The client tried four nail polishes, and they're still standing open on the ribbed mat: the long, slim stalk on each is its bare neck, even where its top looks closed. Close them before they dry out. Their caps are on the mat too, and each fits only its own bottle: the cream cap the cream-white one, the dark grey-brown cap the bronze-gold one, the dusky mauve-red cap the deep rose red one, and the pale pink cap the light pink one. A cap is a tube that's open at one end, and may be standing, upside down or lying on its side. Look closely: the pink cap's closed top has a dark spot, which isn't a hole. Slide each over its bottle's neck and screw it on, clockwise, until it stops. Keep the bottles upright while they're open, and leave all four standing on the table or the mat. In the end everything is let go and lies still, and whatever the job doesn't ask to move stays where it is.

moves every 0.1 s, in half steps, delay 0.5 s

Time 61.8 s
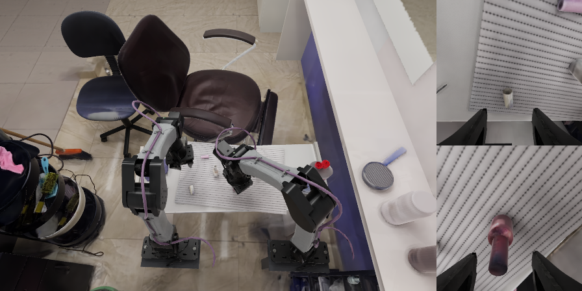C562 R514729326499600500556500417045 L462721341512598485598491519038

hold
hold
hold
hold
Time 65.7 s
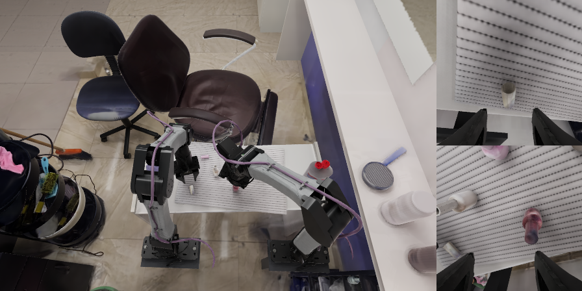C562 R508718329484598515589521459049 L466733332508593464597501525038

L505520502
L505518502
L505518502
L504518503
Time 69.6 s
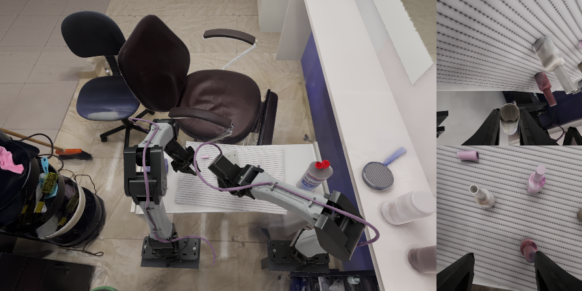C562 R505714329486588546597503524049 L475721338557577472572470563016

R469470522543454487500 L511452519505482481490
R469468522544454489500 L505466513505490488490
R469466522542456490500 L500472509507492492490
R468464520542456490500 L500474509508494493490
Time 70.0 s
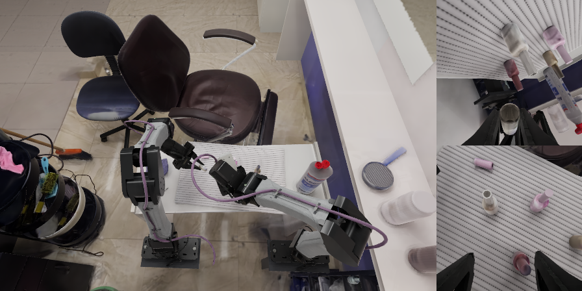C562 R504712330481581555589491544049 L480714341573565480554462575016

R465462520542454490500 L499476507506496494490
R465464520542454490500 L498480505507496496490
R466464517542454493500 L499488503
R462462514540452494500 L499492503
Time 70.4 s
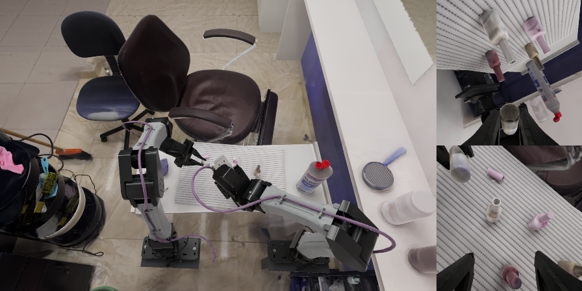C562 R502711331475575562578478559049 L481711343578561484547460578016

R462462514540452494500
R462460514540452494500
R464460513540452494500
R463460512540450494500
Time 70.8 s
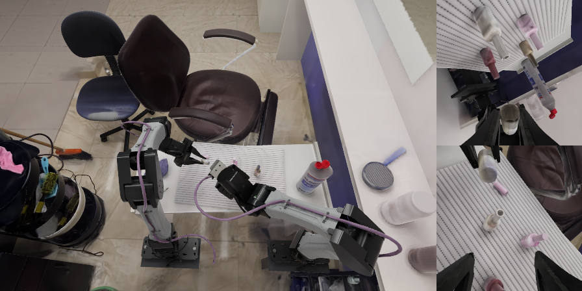C562 R500709332465566567559460570049 L481708344580559488544457578016

R463458512541450495500
R464460509541448495500
R464460506541448495500
R463464507536456498500
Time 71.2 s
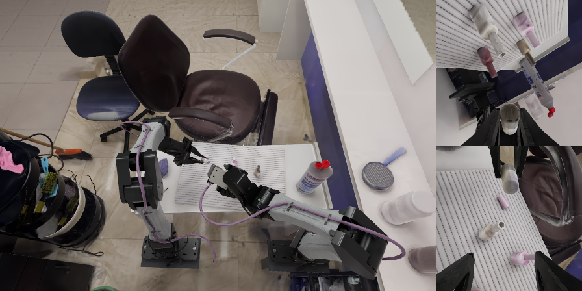C562 R498708332456559567539445574050 L481708344580559488544456578016

R459466509531464501500
R460472511524472502500
R463482512519478501500
R472486511515484503500
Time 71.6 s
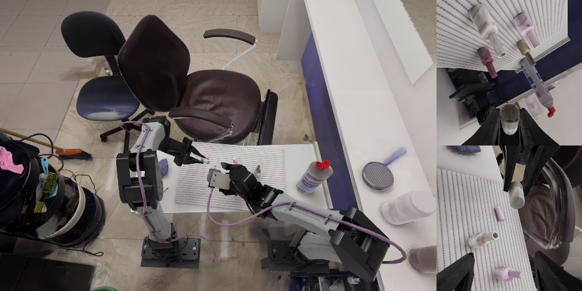C562 R496706334445553565519433571050 L481708344580559488544456578016

R476480511512488505500
R479476512509492508500
R480478509508494509500
R480478509508494509500
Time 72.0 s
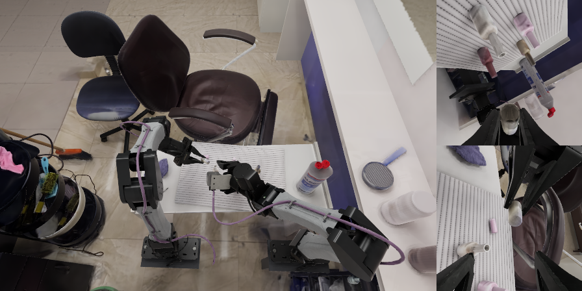C562 R493705334438549562508426567050 L481708344580559488544456578016

R481480511507496508500
R484482509506496506500
R489482509506498506500
R492484507503498505500
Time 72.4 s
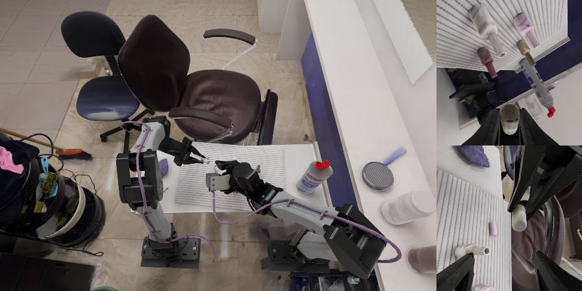C562 R492705334437548561504424565050 L481708344580559488544456578016

R495490503
hold
hold
R502504499
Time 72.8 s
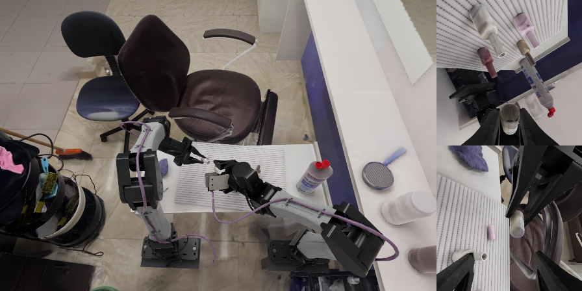C562 R491704335434545560505423563050 L481708344580559488544456578016

R502506499
R502504499
R502504499
R502504499
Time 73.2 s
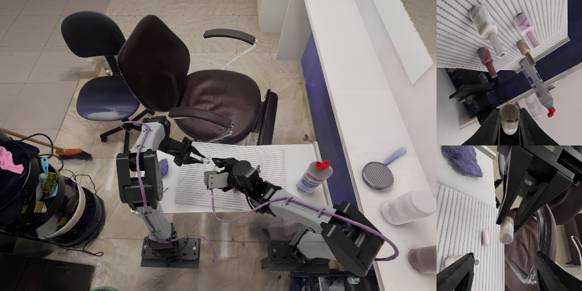C562 R490702335433543560506422563050 L481708344580559488544456578016

R502504499
R502504499
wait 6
R492502509
R484504520501500502500
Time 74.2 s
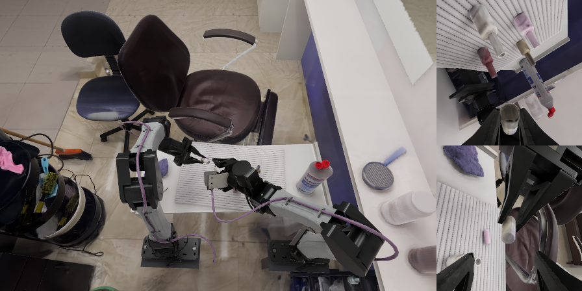C562 R490703335433544560506423563050 L481708344580559488544456578016

R484502520
R483500519
R481492515506500506500
R479492516506498506500
R479494516506500506500
R483492514506500506500
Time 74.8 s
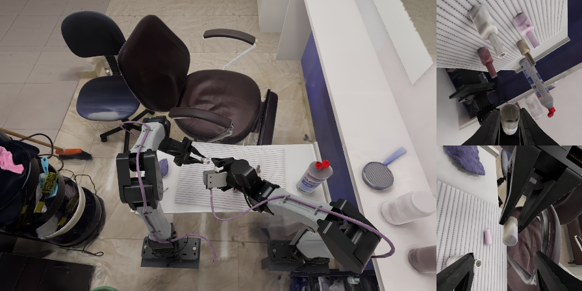C562 R489704337434546560505423564050 L481708344580559488544456578016

R483492514506500506500
R483492514505500504500
R484492512505500504500
R487490510505500504500
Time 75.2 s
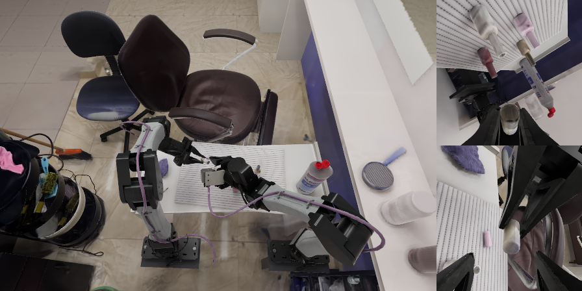C562 R487706339434546560505424564050 L481708344580559488544456578016

R491490505505500504500
R495490503
R495490503
R495490503
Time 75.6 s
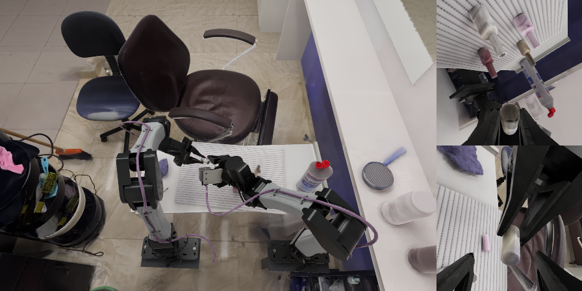C562 R485707341434546560505423564050 L481708344580559488544456578016

R495490503
R497492502
R497494502
hold
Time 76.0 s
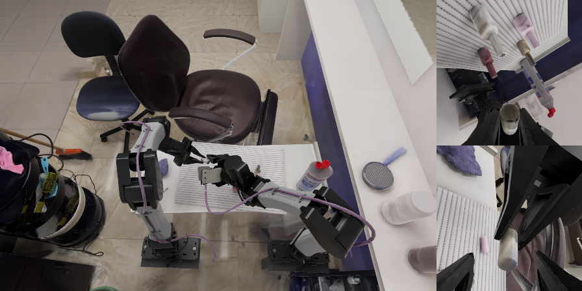C562 R484707341434545560505423564050 L481708344580559488544456578016

hold
hold
hold
R499500498
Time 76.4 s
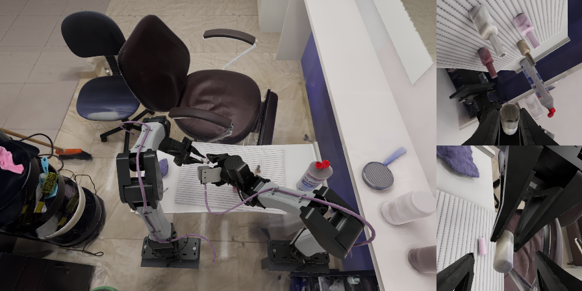C562 R484706341433544560506422563050 L481708344580559488544456578016

hold
R498500497
R496500493
R496500493
R497500495
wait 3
R501500497500500500460
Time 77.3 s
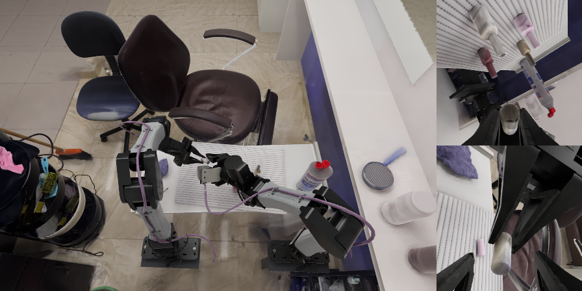C562 R483706341433543560506422562050 L481708344580559488544456578016

R501500497500500500460
R502500499500500500468
R502500499500500500485
R502500499500500500486
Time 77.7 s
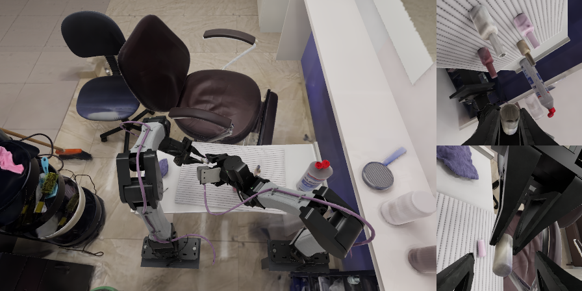C562 R483706341433543561506422562050 L481708344580559488544456578016

R502500499500500500486
hold
hold
hold
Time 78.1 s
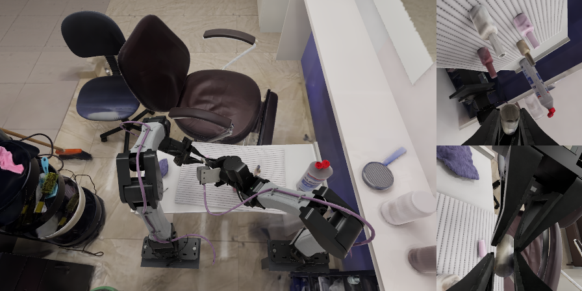C562 R483706341433543560506422563015 L481708344580559488544456578016

hold
L500502500500500500515
L500500500500500500515
L500500500500500500513
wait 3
R509496492499498498490 L487498505
R517492486498498497490 L473498513
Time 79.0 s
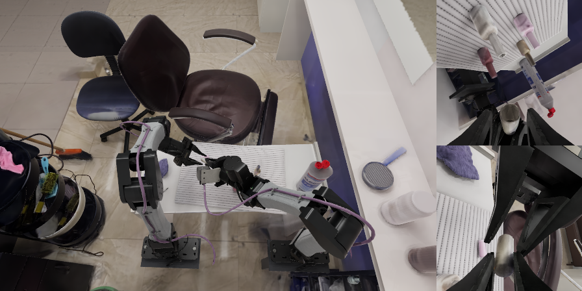C562 R483706341433543561506422563015 L481708344580559488544456578029

R523494485490496487490 L460494518509504500500
R524504486484492475490 L454492517516508500500
R519518494477488463490 L462488510528512500500
R514520501473484456490 L472488507535516501500
R512526500470482450490 L478488506542518502522
R513542495465480446490 L479484507549518502522
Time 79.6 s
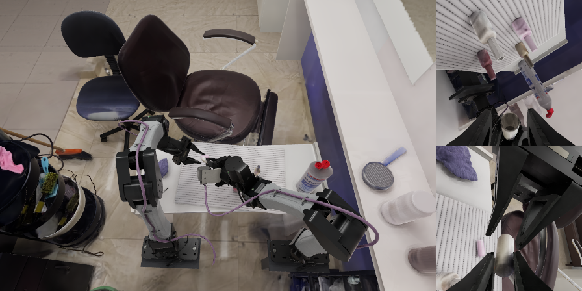C562 R485703340433543561507422562015 L478708347580559490543455578029

R517562490460478442490 L479482512557518503512
R524566486459478440490 L479478512561518502500
R528560484460478442490 L482478513564518503500
R527552483459478443490 L483478514564518503500
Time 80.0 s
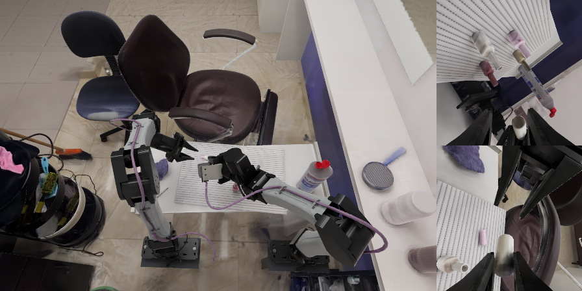C562 R486699342438556555494427568015 L472707349579561494547445569040

R529548482459478443490 L484478516563518501500
R531548482459478443490 L483476519564518500500
R537548479459480443490 L484474520565518498500
R541548479458480441490 L486472520566518499500
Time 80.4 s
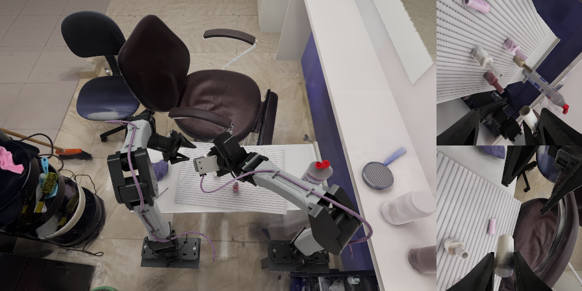C562 R486703344450576542473441576015 L469707351578562503552432551051

R544546480457482439490 L486468520568518498500
R546544479457482439490 L487468519568518498500
R550548474459482443490 L487466519568520498500
R551550469462484448490 L488468520565518498500
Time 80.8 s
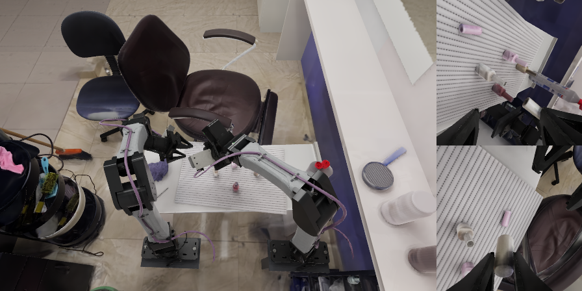C562 R485705346466590527455459580015 L465706353578562513557423529051

R549546465469486458490 L494468515555516499500
R543534467475490468490 L495470512552514498500
R536524470480492477490 L495468512552514498500
R528518477484494484490 L495468512549512498500
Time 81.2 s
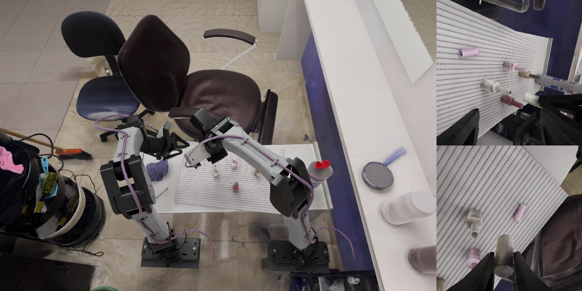C562 R485708349485598513444480580015 L462705355578558522559419504051

R521518481486494487490 L493466513552512498500
R520522482486496487490 L492468511552514498500
R516518484487496489490 L494468510547512499500
R514512488491498492490 L498472505537510497500
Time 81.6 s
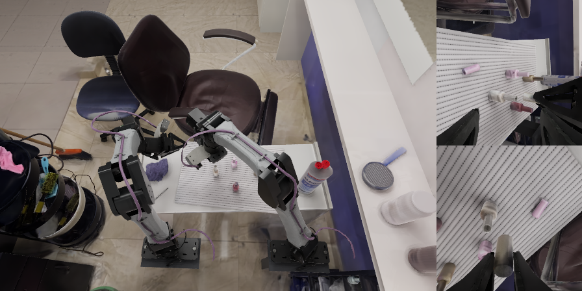C562 R488711347496600506440493580015 L460705357579554527559420487051

R508504491495498496490 L502476503528506496500
R504498495 L505478502520504495500
L504480500516502496500
L504480500513502495500
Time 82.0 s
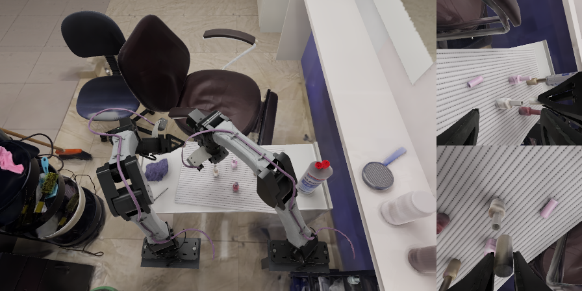C562 R490712346500600502438498579015 L458703359581550533559425470051

L504480500513502495500
L504482500511502496500
L502484499508502498500
L502490499
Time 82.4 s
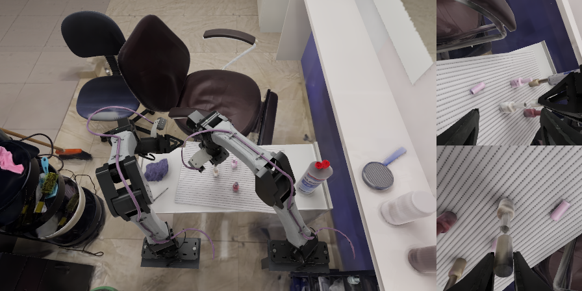C562 R491714344503600499437502578015 L458703359581547534558428463051

L500494500
hold
hold
hold
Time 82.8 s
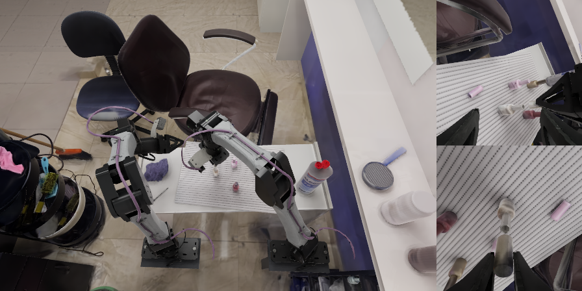C562 R491714344503600499437502578015 L458701359583544536556428459051

R499502498
R496508497
R495510496
R494508497
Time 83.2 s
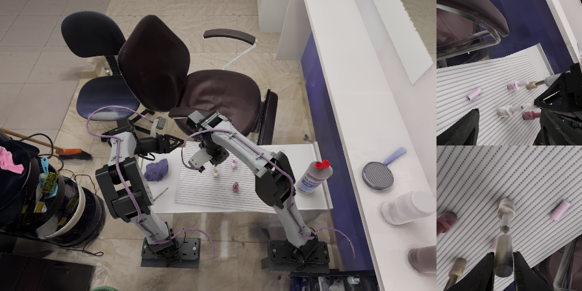C562 R491714344503600499437502578015 L458700359583543536556429457051

R495502498
R494496501
R494492501
R494490501
R496492500
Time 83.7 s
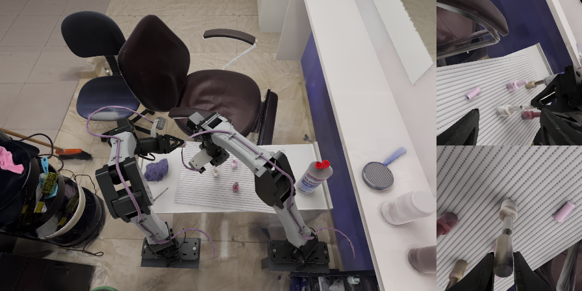C562 R492716344504600498437504578015 L458700359583543536555428458051

R496490500
R496492500
R497492499
R497492499
